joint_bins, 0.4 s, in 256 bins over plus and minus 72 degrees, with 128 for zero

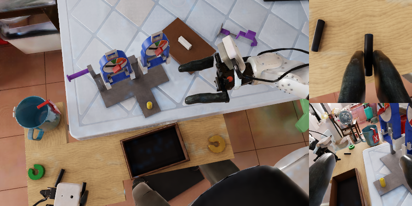R joints -6 -79 12 -22 86 2 41, 242 -103 202, 42 90 -9, 84 -43 -34, 74. L joints 60 89 35 -29 -61 22 -16, 180 232 43, 41 -33 -85, -62 -79 1, 10. Camera 141 43 680, 21 -13 -97, -54 -84 0

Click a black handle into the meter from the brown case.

128 128 128 128 128 128 128 233 128 127 128 127 128 128 128 0
